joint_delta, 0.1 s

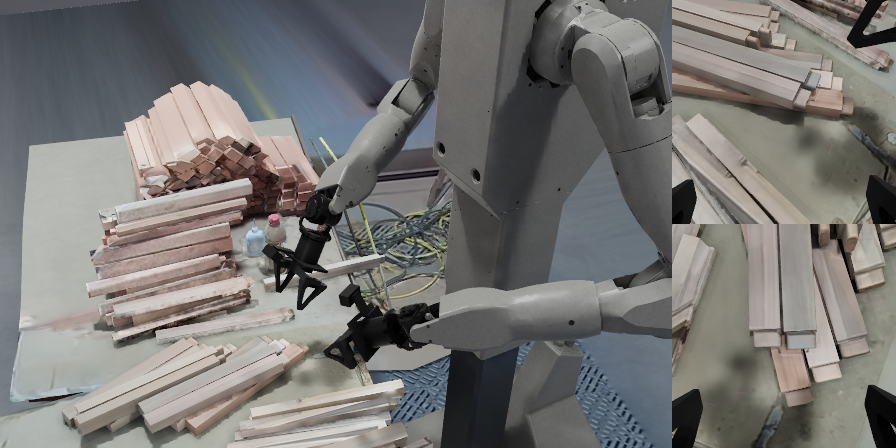R joints 11 -35 28 106 -59 -38 -31, 433 -174 178, 51 18 -84, 10 -98 -15, 89. L joints -9 31 -30 -103 5 20 28, 416 38 214, 41 -71 -58, -87 -50 0, 90. Torso joints -30. Base. Camera 973 1096 1315, -38 -73 -56, -89 46 0

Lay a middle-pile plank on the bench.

R455503529462461486505501 L500500500500500500500501 B500500500
